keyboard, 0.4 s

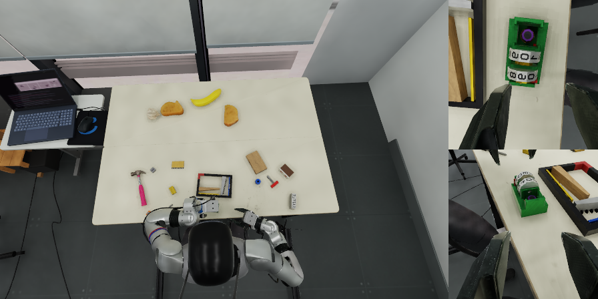R 48 1048 72, -88 34 34, 36 1 93, 45. L -88 1034 97, 24 97 2, 4 1 -100, 47. Camera 1104, 0 94 35, 100 0 0

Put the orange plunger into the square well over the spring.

L> a45 r1 s8 i3 q9 l6
